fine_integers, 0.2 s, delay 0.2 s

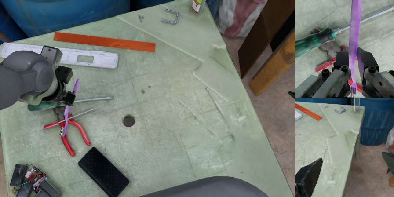R 294 -453 243, 75 30 -60, 38 -93 2, 88. L 447 173 93, 13 -6 -99, -49 -87 -1, 13. Camera 103 8 916, 34 -8 -94, -24 -97 0
29378,-45345,24334,-26191,-5257,-13235,8820,44744,17309,9335,30057,-7801,2185,1320

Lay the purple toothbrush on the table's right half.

29378,-45345,24334,-26191,-5257,-13235,8820,44607,17273,9965,30034,-7797,2160,0
